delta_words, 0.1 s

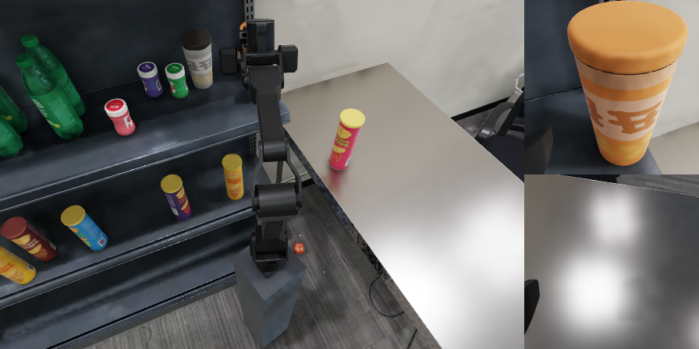R 607 592 132, 59 67 45, 60 0 -80, 86. L -11 534 757, -7 39 92, 100 0 7, 86. Camera 1139, 0 82 57, 100 0 0

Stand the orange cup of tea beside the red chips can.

R tipaway 0 L left 4 down 20 away 41 tipaway 0 close 1
